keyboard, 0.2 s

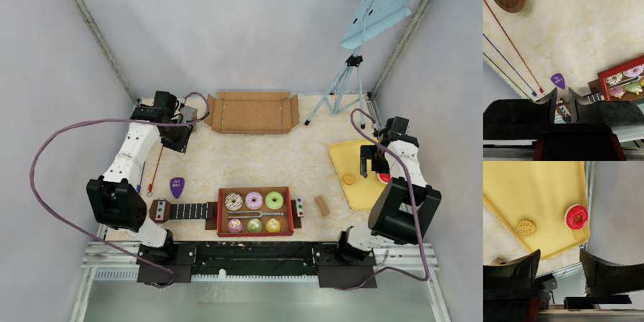R 458 847 418, 28 93 23, 95 -25 -18, 86. L -250 771 494, 16 93 33, 91 0 -43, 24. Camera 960, -4 87 50, 100 4 0

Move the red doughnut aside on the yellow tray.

R> d13 f5 w5 l1 L> x1
